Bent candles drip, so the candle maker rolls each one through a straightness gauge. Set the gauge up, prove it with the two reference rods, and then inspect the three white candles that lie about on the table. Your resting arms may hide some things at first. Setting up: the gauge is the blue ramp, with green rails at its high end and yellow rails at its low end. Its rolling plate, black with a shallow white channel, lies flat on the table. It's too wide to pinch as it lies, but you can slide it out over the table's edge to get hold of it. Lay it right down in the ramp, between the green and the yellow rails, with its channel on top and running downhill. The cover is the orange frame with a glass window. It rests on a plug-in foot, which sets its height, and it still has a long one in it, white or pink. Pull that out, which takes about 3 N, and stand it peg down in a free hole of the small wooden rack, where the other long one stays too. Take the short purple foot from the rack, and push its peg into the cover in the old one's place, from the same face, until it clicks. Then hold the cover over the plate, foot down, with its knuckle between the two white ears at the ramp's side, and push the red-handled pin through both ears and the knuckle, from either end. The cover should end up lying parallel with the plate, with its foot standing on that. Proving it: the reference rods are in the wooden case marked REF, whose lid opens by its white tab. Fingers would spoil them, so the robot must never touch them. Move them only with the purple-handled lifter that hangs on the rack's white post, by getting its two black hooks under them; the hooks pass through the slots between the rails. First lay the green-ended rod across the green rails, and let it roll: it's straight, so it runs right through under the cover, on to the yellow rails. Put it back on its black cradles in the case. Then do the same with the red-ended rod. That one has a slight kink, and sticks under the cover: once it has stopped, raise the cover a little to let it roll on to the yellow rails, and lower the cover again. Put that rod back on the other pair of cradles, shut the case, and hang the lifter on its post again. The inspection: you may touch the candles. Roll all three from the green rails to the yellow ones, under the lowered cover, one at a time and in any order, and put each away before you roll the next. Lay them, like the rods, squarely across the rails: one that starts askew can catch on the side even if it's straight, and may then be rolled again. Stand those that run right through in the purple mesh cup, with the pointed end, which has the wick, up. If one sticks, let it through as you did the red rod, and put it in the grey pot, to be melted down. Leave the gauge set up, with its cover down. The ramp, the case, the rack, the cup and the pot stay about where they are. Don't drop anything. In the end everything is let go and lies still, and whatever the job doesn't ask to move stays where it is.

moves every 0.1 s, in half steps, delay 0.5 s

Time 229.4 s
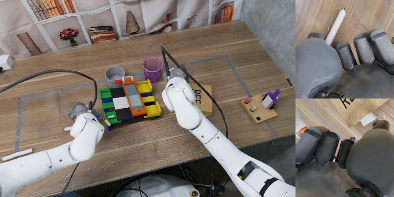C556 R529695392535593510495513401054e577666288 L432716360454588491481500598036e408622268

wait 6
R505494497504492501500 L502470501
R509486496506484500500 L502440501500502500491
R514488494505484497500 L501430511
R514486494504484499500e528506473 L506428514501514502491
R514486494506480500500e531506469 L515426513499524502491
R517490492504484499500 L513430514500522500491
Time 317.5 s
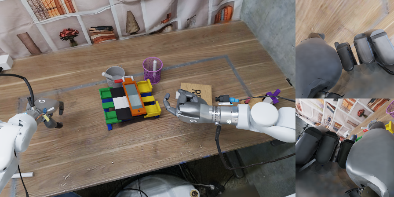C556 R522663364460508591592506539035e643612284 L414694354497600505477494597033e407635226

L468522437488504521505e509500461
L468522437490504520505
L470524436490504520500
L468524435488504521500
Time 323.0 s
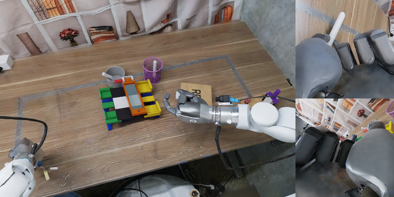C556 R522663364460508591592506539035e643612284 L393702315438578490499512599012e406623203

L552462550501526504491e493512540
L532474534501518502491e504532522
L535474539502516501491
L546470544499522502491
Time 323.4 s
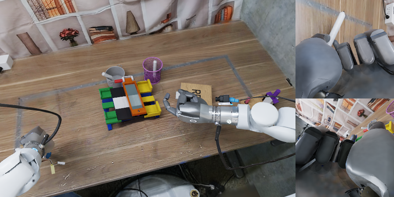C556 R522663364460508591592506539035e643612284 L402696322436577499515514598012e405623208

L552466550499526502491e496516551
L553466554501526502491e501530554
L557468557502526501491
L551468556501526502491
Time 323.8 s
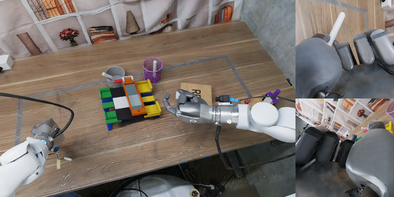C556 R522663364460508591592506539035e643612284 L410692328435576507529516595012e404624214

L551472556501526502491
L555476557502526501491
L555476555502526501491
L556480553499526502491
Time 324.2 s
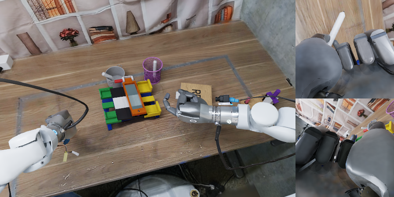C556 R522663364460508591592506539035e643612284 L421688336437576517545518587012e403627224

L557482556499528502491
L555482555502526501491
L556486553502526501491
L558492552499526502491
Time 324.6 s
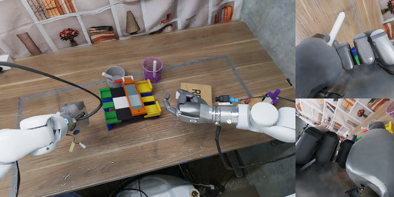C556 R522663364460508591592506539035e643612284 L432685345440575528561520577012e403629236

L557494549499526502491
L557492549499526502491
L552494546499524502491e510474561
L547494540500520500491e504468551
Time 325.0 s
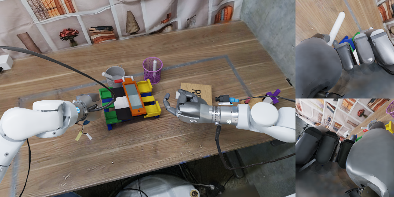C556 R522663364460508591592506539035e643612284 L442683354446575538574522564012e406632249

L530492533499516502491
L517492521499508502491
L513504514502504501491
L509514511502506501491e494482507
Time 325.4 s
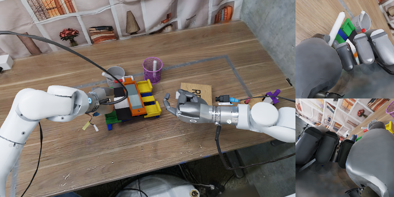C556 R522663364460508591592506539035e643612284 L454684363453575546584524548012e410632261

L512518508e493480509
L500512508499504502491
L502510509
L504510509499502502491
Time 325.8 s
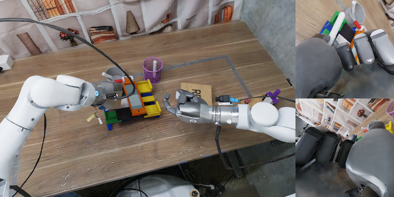C556 R522663364460508591592506539035e643612284 L459684368456575549588525540012e411628268

L510510509500504500491
L510508507e498488506
L505504505e495488503
L497498503
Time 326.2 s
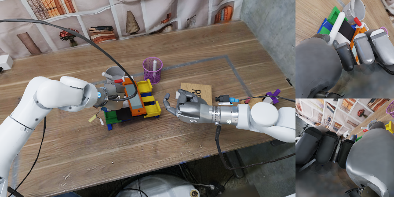C556 R522663364460508591592506539035e643612284 L460687369458576550589525537012e411626269

L497496503
L499496504
L501496504
L501496504
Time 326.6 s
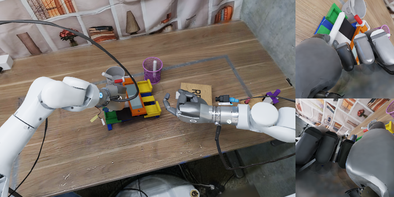C556 R522663364460508591592506539035e643612284 L462690370459576551590525535012e411625270

L501496502
L501498502
L501498502
L501496502
L501496502
L501498502
L501498502
L502516499
L501530496
L503528490
L502522494
L501518498
L501514498499500502519
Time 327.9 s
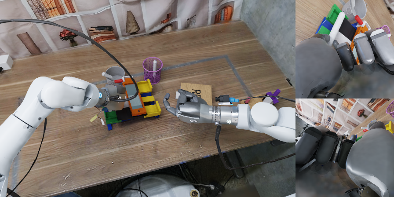C556 R522663364460508591592506539035e643612284 L461690370459576551590525536012e411625270

L501506498499500502519
L502500501502500501513
hold
hold
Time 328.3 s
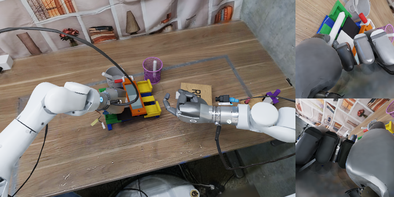C556 R522663364460508591592506539035e643612284 L461695369459575551590525536011e411626269

hold
hold
hold
hold
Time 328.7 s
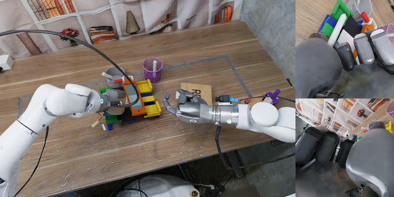C556 R522663364460508591592506539035e643612284 L461696369459575551590525536026e411627268

L507482504
L513462506
L512466508
L506480510
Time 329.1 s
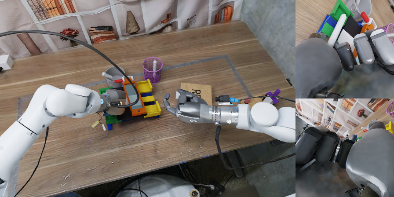C556 R522663364460508591592506539035e643612284 L461696369459575551590525536027e411627268

L501494502
L501496502
L501496502
L501496502
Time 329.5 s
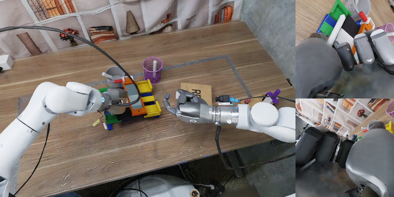C556 R522663364460508591592506539035e643612284 L462693369458575551590525536027e411626269

L501496502
L501496502
hold
hold
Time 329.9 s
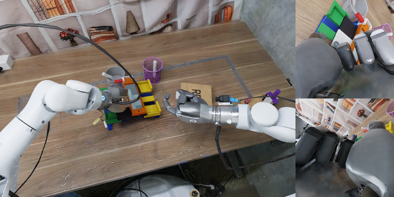C556 R522663364460508591592506539035e643612284 L463692369458575551590525536027e411626270

hold
hold
hold
R491518510484498498500 L504478501
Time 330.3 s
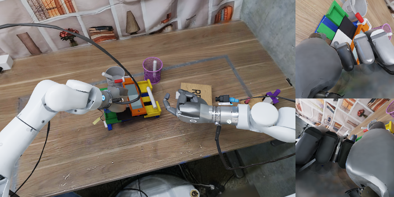C556 R522663364460508591592506539035e643612284 L463691369458575551590525536027e411626270

R482534518468496495500 L508456502
R477530529468496495500 L504464507
R476526535470494496500e467580522 L502484507
R474528534468494495500e458578532
R475524539466498497500 Le495486503
R475524539468496495496 Le493484502
R475528537468496495500 L494500498
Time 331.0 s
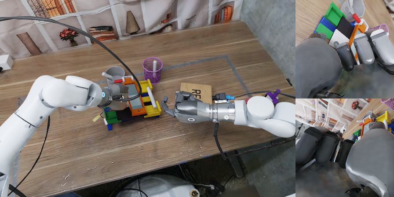C556 R520669365459524588591510540035e641618286 L464687370459575551590525536027e411625271

R474530534466496495500
R474532534466496495500
R476530535466496495500
R479528531470496496500
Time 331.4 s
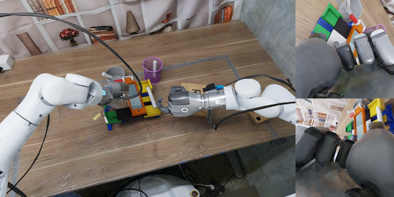C556 R516678370457548577590516540035e633631293 L464686370459575551590525536027e411623272

R484516527480498497500
R490516520488498497500
R492518512494498498500
R493520509496500499500 Le497488503
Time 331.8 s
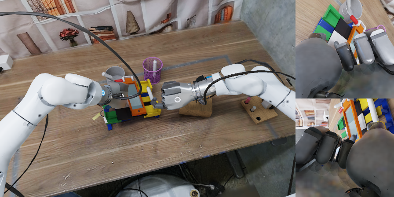C556 R511686375457567560590523538033e622636305 L464686370458575551590525536027e410622272

R495518505496500499500 Le497488503
R496514505
R496512505496500499500
R496512507
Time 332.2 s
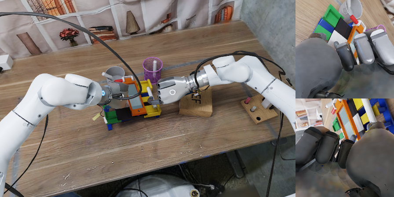C556 R508690378457575550589526537033e613636313 L464686370458575552590525536027e410622271

R496514507498500499500
R499508504e499490510
Re502488507
R503502505
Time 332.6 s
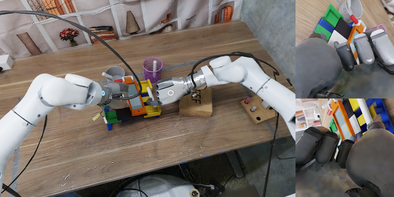C556 R507694379458577548589526537033e610637315 L464686370459575551590525536027e409621272

hold
hold
hold
hold
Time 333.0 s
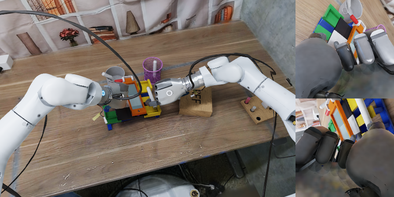C556 R506696380458578546589527536033e609637316 L464686370459575551590525536027e409621272

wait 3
R497512503
R496524505
R495526503498502501500
R495522503
R498516499
R498516499
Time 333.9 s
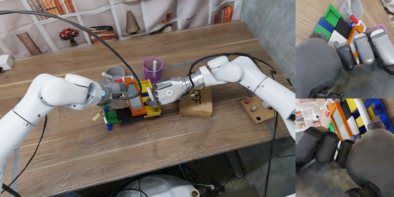C556 R507696380458578547589526536033e609636316 L464686370459575552590525536027e409621272

R496514501
R496514501
R495512503e495492509
R497510503e498490508
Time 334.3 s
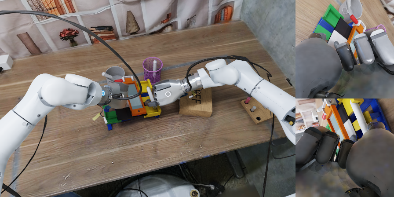C556 R506700382458578547590527535033e607637317 L464686370459575552590525536027e409621272

R501508502501500498469
R502502501501500498469
R500498500500500500490
R501498498500500500490
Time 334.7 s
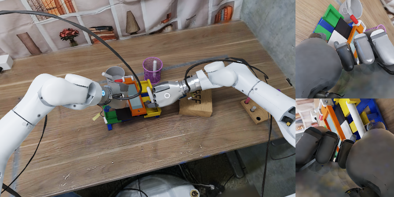C556 R505703382458578547590527535033e605638317 L464686370459575552590525536027e409621272

R501500498500500500490
hold
hold
hold
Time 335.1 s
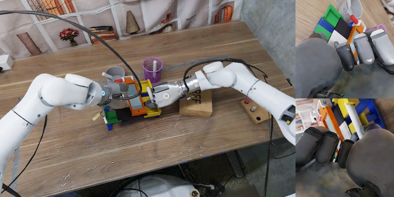C556 R504705383459578547590527535013e605637318 L464686370459575552590525536027e409621272

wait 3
R500460500 L487474515490488493500
R500422500 L475446528482478484500
R493406509518500501490 L464424548484472483500
R487412511533500501490 L462424545482472482500
R482432497535500502490 L465428542480472482505
R481444495537500502490 L465426544482472482505
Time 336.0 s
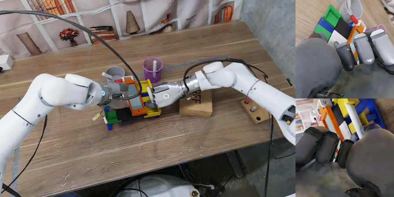C556 R505704382459578547590527535013e606637318 L464686369459577549590525536027e410620273

R480456490539498503490 L472428540482472482500e524424548
R475462485536498506490 L480428536480472482500e530418548
R483480485519498505490 L482454526490484493500
R484486483519498507490 L492452521490484493500
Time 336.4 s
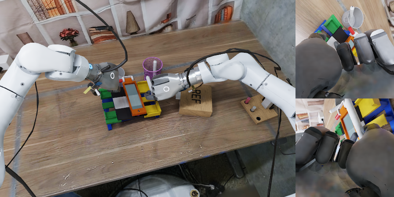C556 R503688384460571558590521537013e612633316 L458673375462588529585520549028e413612281

R481482486530498511490 L506444516482478484500
R471488469531494515490 L514428523482474482500
R471500463529494516490e513518468 L519428520483474485500
R483508470516496511490e508512479 L515456515490484491500
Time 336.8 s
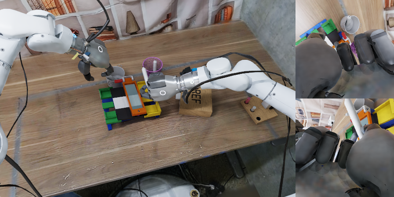C556 R499679383458553574590514542013e618634311 L453660382471595511577517562031e418600290

R484512468512496510490 L520460510490484491505
R479506471520496516490 L534450505485480487505
R480512469517496515490 L533452507489484489500
R492518483505498505490 L536456504490484491500e500484500
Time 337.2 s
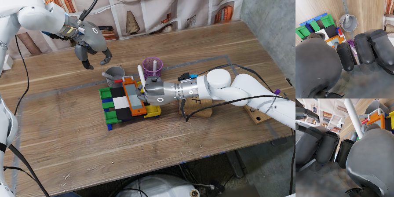C556 R495674381453532582588512546013e621637306 L455648385481598495568517571031e425591297

R499508498 L544454500489482489500e490486493
L546450498490484491500
L546452498488482490500
L553452496487482486500
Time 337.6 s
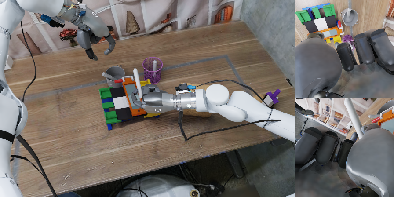C556 R491674375448515584585513551013e621640301 L461639387491598485560518578035e430587300

L551456496489484487500
L551462498487480486500
L555464497484476483500
L547478497482476482500e491486493
